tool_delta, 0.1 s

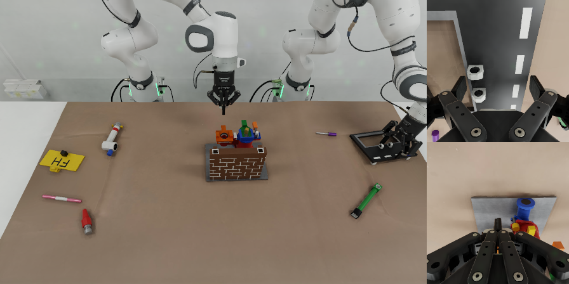R 45 719 695, 1 94 -34, 100 -1 3, 0. L 723 843 595, -23 95 -23, 17 -20 -97, 87. Camera 876, 1 80 60, 100 -1 0

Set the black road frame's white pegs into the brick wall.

R500500500500500500499 L504500513501501500501
